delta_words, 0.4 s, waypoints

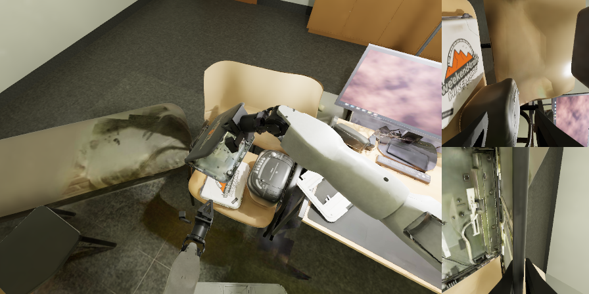R 9 589 466, -69 61 38, -53 -79 30, 10. L -55 909 299, 33 10 94, 11 -99 6, 44. Base. Camera 830, -1 84 54, 100 1 0

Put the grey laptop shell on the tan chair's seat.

R down 28 tipaway 0 close 10 L down 28 tipaway 0 close 1 B500500500
